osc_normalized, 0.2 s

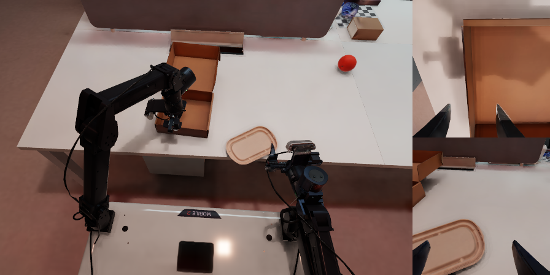R 240 -282 130, 97 11 -22, 11 -99 0, 88. L 347 95 78, 0 1 -100, 100 -9 0, 49. Camera -147 -23 828, 50 1 -86, 4 -100 2

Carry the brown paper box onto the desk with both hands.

[0.000, 0.000, 0.000, 0.000, 0.000, 0.000, -1.00, 0.000, 0.002, -0.107, -0.004, -0.004, -0.010, -0.10]
